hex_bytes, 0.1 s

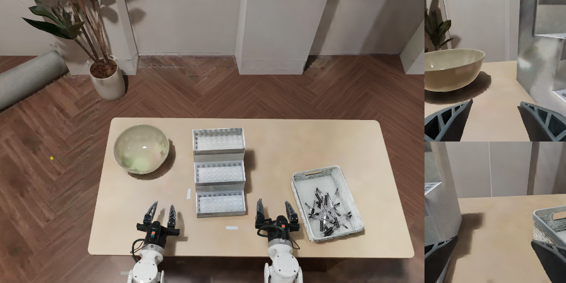R 223 1184 430, 3 30 95, 100 5 -4, 85. L -172 1210 417, 13 20 97, 99 3 -14, 50. Camera 1300, 0 87 50, 100 0 0

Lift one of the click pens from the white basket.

8B28A982A7F976B7E80008968118057B67E680C695
